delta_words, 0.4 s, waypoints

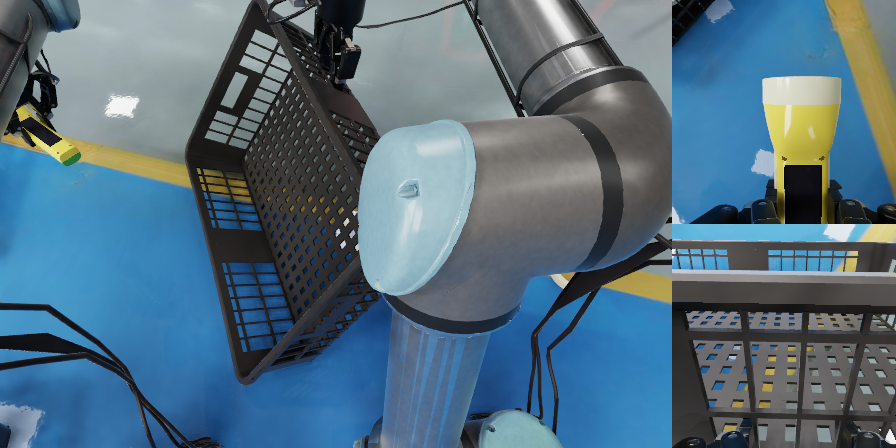R 3 456 661, -12 99 -5, -38 0 93, 59. L -508 511 561, -1 100 0, 57 1 82, 35. Camera 794, 3 81 59, 100 -3 0

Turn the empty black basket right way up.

R right 28 down 19 away 10 tipnear 2 tipleft 5 close 41 L right 0 close 35
